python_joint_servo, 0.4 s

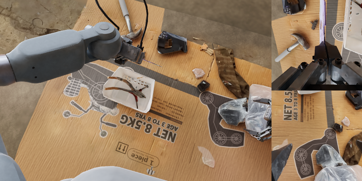R joints -54 25 4 90 13 3 -58, 426 -282 262, 24 60 -76, 97 -12 21, 100. L joints 3 -43 54 -91 5 34 45, 553 168 232, 37 -13 -92, -91 12 -39, 2. Camera 97 22 1197, 32 9 -94, 26 -97 0
right.servo_j([-0.938, 0.439, 0.076, 1.574, 0.221, 0.060, -1.010])
right.gripper.move(0.100)
left.servo_j([0.050, -0.751, 0.947, -1.587, 0.093, 0.598, 0.779])
left.gripper.move(0.002)

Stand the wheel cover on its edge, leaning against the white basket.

right.gripper.move(0.101)
left.servo_j([0.119, -0.797, 0.931, -1.587, 0.108, 0.659, 0.768])
left.gripper.move(0.000)
